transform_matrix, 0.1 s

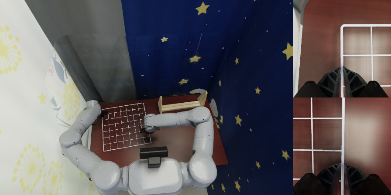R 362 -6 57, 12 2 -99, 10 -99 0, 4. L 519 361 53, 24 1 -97, 11 -99 1, 4. Camera -111 34 1286, 54 -3 -84, -7 -100 -1
right matrix: 0.987 0.102 0.123 0.362 0.101 -0.995 0.017 -0.006 0.125 -0.004 -0.992 0.057; gripper: 0.004
left matrix: 0.966 0.107 0.235 0.519 0.107 -0.994 0.012 0.361 0.235 0.013 -0.972 0.053; gripper: 0.004

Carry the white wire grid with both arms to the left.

right matrix: 0.984 0.131 0.123 0.374 0.129 -0.991 0.020 0.000 0.125 -0.003 -0.992 0.045; gripper: 0.000
left matrix: 0.965 0.134 0.227 0.521 0.131 -0.991 0.027 0.371 0.228 0.003 -0.974 0.041; gripper: 0.000
